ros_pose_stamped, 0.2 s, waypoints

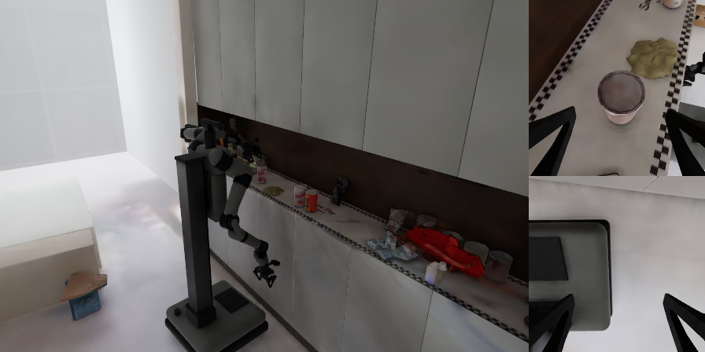R 180 -271 -429, 8 0 -100, 0 -100 0, 89. L 499 171 156, 17 -75 -64, -97 -23 0, 90. Base. Camera -949 -1527 849, 63 70 -34, 75 -67 0
right_pose: {position: {x: 0.1800, y: -0.2713, z: -0.4289}, orientation: {x: 0.999, y: -0.001, z: 0.038, w: 0.002}}
right_gripper: {position: 0.0894}
left_pose: {position: {x: 0.4995, y: 0.1710, z: 0.1558}, orientation: {x: 0.709, y: -0.564, z: 0.331, w: 0.262}}
left_gripper: {position: 0.0896}
base: {forward: 0.0000, left: 0.0000, turn_left: 0.000}

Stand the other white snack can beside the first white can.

right_pose: {position: {x: 0.1803, y: -0.2708, z: -0.4284}, orientation: {x: 0.999, y: 0.001, z: 0.042, w: 0.005}}
left_pose: {position: {x: 0.5057, y: 0.1391, z: 0.1062}, orientation: {x: 0.712, y: -0.562, z: 0.330, w: 0.261}}
left_gripper: {position: 0.0897}
base: {forward: 0.0000, left: 0.0000, turn_left: 0.001}
